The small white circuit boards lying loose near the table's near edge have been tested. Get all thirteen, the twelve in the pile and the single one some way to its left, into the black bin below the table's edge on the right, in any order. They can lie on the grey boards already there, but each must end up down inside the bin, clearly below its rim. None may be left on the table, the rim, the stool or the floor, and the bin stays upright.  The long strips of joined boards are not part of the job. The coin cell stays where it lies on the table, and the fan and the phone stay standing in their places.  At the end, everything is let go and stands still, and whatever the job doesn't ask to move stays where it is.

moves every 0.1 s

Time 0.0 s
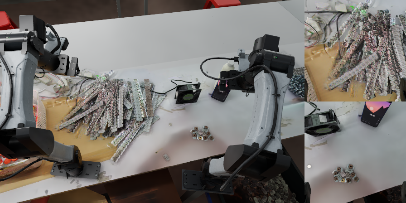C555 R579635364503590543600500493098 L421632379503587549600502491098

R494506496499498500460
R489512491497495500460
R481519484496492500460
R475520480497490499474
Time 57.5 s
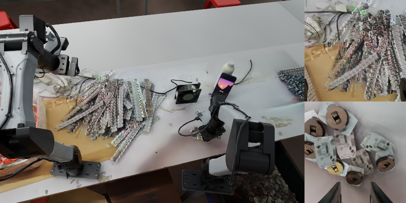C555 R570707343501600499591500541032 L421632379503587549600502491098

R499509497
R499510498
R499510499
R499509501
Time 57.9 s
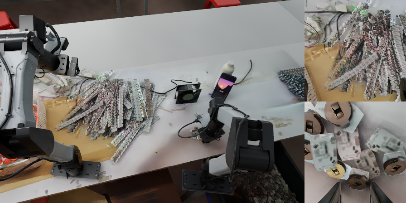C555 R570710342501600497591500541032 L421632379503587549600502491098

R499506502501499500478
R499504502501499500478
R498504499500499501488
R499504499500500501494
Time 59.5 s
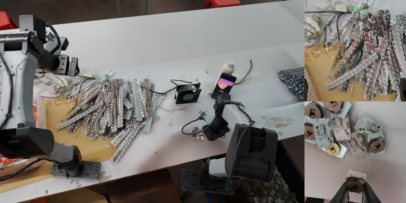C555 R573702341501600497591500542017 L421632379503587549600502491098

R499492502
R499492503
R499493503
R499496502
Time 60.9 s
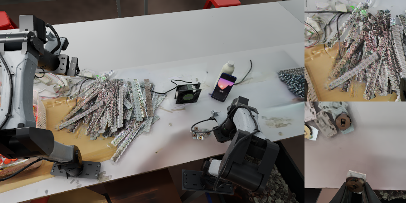C555 R584698337501600503596498528017 L421632379503587549600502491098

R530509470500510502500
R530510472500510502500
R529510474501510502500
R530511478502510502500
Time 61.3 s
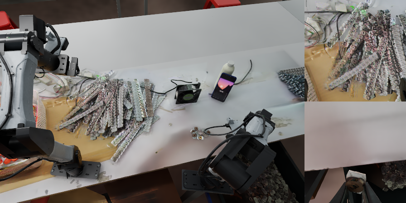C555 R595699327501600504599499511017 L421632379503587549600502491098

R531513479502511502500
R533516482502513502500
R536515485503514501500
R539514489503515500500
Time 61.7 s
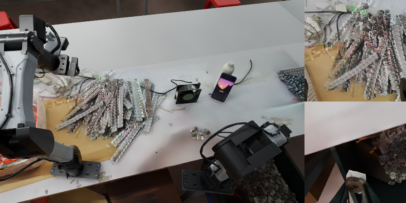C555 R605703319499600505600502492017 L421632379503587549600502491098

R544512492504516498500
R545513493504516497500
R545515493504518497500
R544516494504519497500
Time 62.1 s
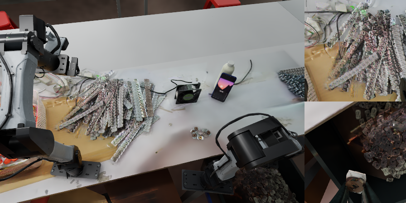C555 R619707315501600507596501473017 L421632379503587549600502491098

R545517494504520498500
R545518495504521497500
R545520495504522497500
R544522496504522497500
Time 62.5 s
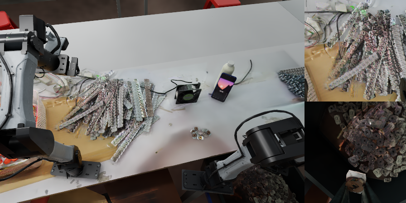C555 R632712311504599509589501455017 L421632379503587549600502491098

R543523496504523497500
R544524496504523497500
R543525496504522497500
R542528497504522497500
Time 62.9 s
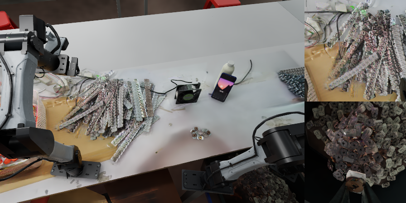C555 R643717309507599511579501439017 L421632379503587549600502491098

R541530498503521497500
R539532499503521497500
R538534499503520497500
R537535498503519496500
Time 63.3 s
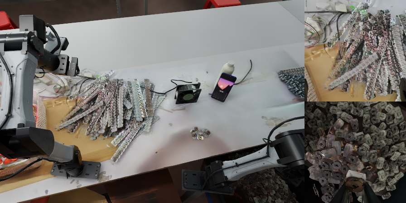C555 R656727307512599511565501424017 L421632379503587549600502491098

R536537498503518496500
R534539499503515496500
R533540500502512496500
R531541501502509496500
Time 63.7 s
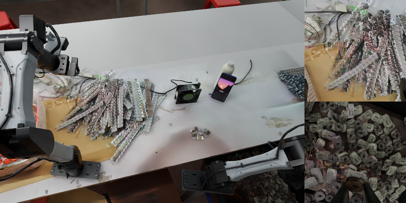C555 R666738307515598511556501417017 L421632379503587549600502491098

R529543501502507496500
R526545501502505496500
R524546501502504497500
R520545502502503497500
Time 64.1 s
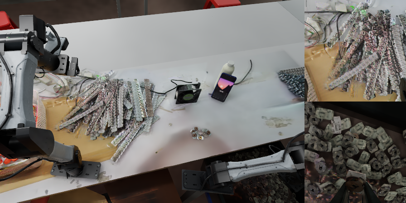C555 R674749307518598512553500415017 L421632379503587549600502491098

R517540503502502497500
R512535503502502497500
R509531503502502497500
R507527502502502498500
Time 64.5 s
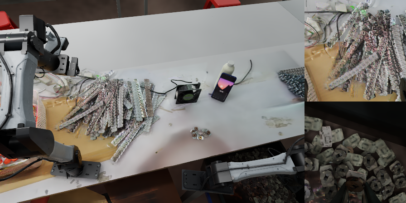C555 R679758307520597513553500415017 L421632379503587549600502491098

R504522502502502499500
R503520501502502499500
R501519501
R500521501
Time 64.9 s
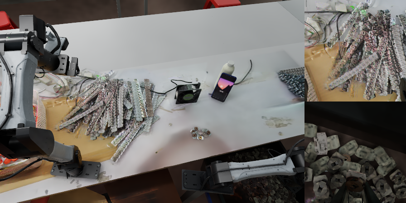C555 R681762307522597514553500415017 L421632379503587549600502491098

R499522501
R499522501
R498518501
R497516501501502499516
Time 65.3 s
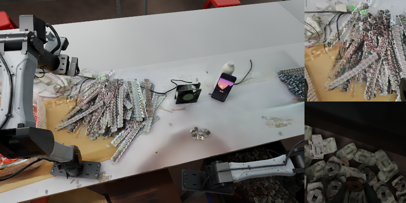C555 R682765307522597514553500415019 L421632379503587549600502491098

R497515501501502499516
R496515501501502500511
R494516501
R493515500
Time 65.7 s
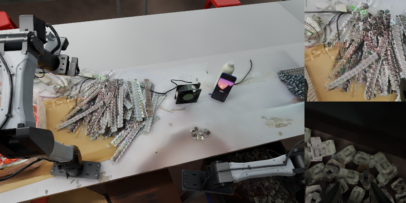C555 R682765307523596514553500415031 L421632379503587549600502491098

R494514500
R495513500
R495513501
R495511500
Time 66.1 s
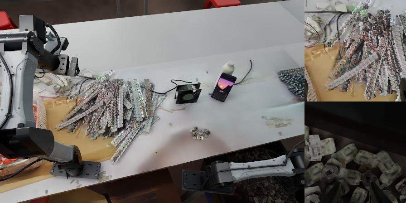C555 R681767308522596514552500415031 L421632379503587549600502491098

R497507500
hold
hold
hold
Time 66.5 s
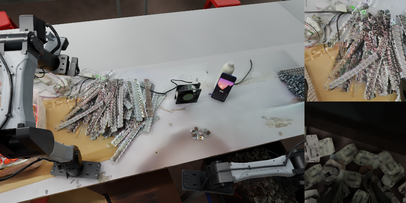C555 R682768308523596514551500414031 L421632379503587549600502491098

R498500500
R497501500
R497501500
R497501500
R497501500
R498501500
hold
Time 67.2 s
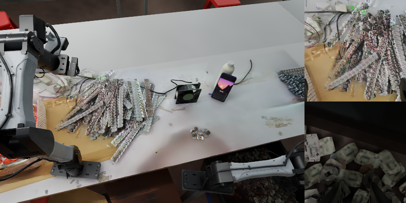C555 R681768308523596514551501414031 L421632379503587549600502491098

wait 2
R496490499
R493480499
R488463498499501501500
R494441498499502499500
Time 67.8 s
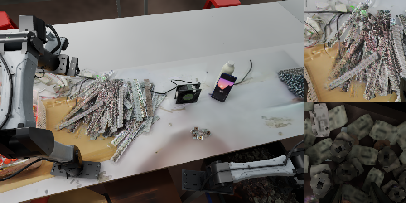C555 R673768307516598514551504414031 L421632379503587549600502491098

R498423498498504497500
R495418497498506496500
R482424497497508499500
R470433497496509502500
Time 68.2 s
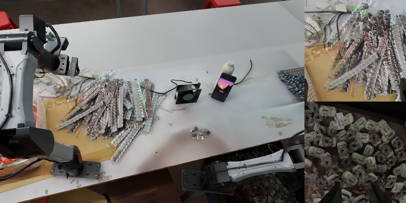C555 R670747307519597513547503412031 L421632379503587549600502491098

R463439499496510503500
R459441501496510503500
R460445502496510503500
R462450503496511502500
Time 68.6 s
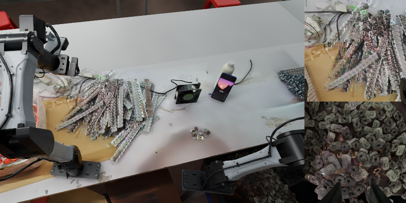C555 R656728309516598510538503408031 L421632379503587549600502491098

R463458504496510502500
R461464504496510503500
R462468505496510503500
R462469505496510502500
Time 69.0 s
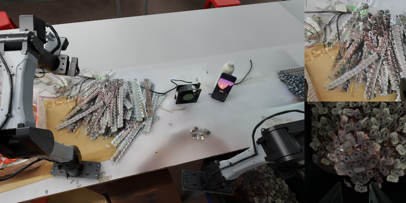C555 R644719312514599508531503405031 L421632379503587549600502491098

R461471507496510502500
R461473507496511501500
R461475508496511502500
R460478508497511502500
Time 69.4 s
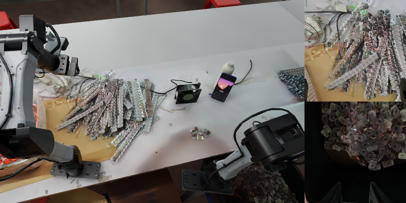C555 R632712318511599506524503403031 L421632379503587549600502491098

R460479509497511502500
R459480509496512502500
R460482511496512501500
R460484512496513501500
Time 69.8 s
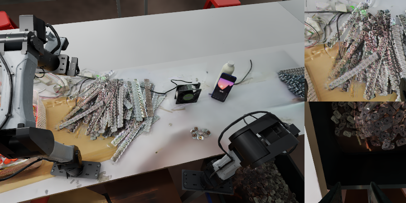C555 R619707324509600505517503402031 L421632379503587549600502491098

R460486511496513501500
R461487511496513501500
R462487512496514501500
R463488513496514501500
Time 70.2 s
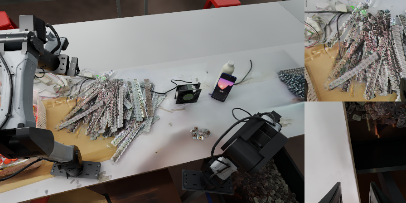C555 R606704332505600504510503401031 L421632379503587549600502491098

R464489513497514500500
R465490514497514500500
R467489515498514499500
R468489517498514499500
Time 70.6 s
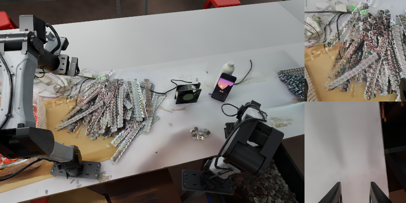C555 R593704339501600501503501400031 L421632379503587549600502491098

R469489519499514498500
R470489522500513498500
R469491521499513499500
R467492520499513500500
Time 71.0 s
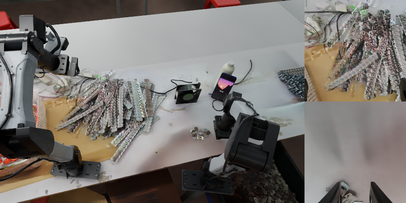C555 R581703347500600500496500400031 L421632379503587549600502491098

R466492520499512500500
R467492518500512500500
R472493515500511500500
R477493512500510499500
